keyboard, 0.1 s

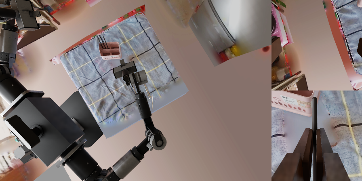R -88 1186 229, -13 87 48, 94 -4 33, 3. L -520 972 453, 39 87 30, 21 24 -95, 74. Camera 1387, 0 100 4, 100 0 0

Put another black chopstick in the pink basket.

R> a8 r22 w13 i4 j1 x3
